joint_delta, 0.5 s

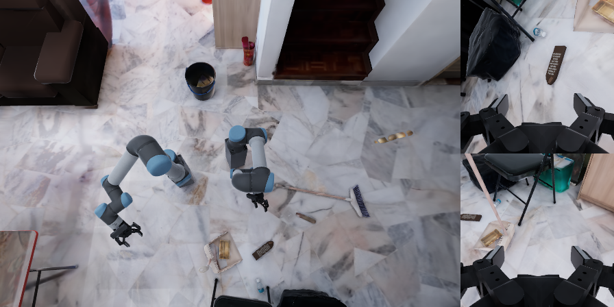R joints -253 -84 122 -124 -40 -95, 440 -579 625, 72 27 -64, 35 -94 0, 85. L joints -200 -27 138 -251 -79 47, 519 255 356, 77 -7 -63, -58 -50 -65, 85. Camera 603 -21 2149, -30 11 -95, 34 94 0

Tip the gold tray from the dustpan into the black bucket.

R500500500500500500501 L319348440720544173501
